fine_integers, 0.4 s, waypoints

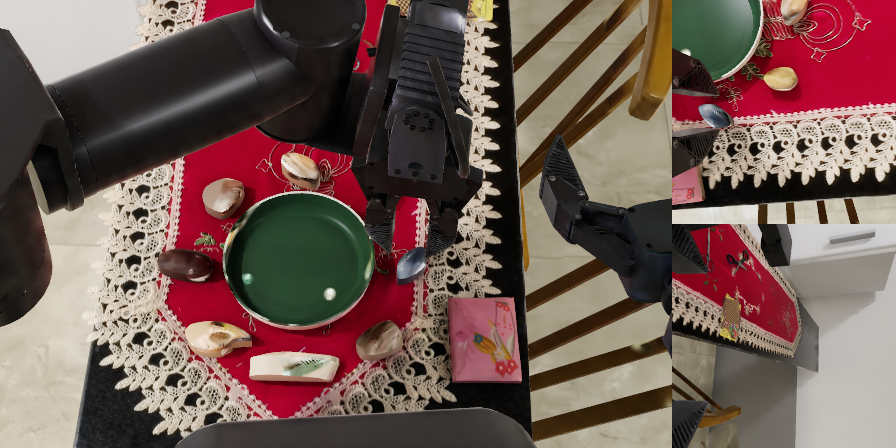R 479 -217 204, 95 15 -25, 15 -99 -2, 103. L 463 -60 54, 0 0 -100, -16 -99 0, 30. Camera 0 -5 879, 50 1 -87, 0 -100 -1
47892,-21720,20360,-23993,-1687,-18463,10300,46251,-6030,5374,-31287,2581,70,3049

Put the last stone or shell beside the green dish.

47892,-21720,20360,-23993,-1687,-18463,10300,46549,3586,9079,-31229,2505,-1117,6021
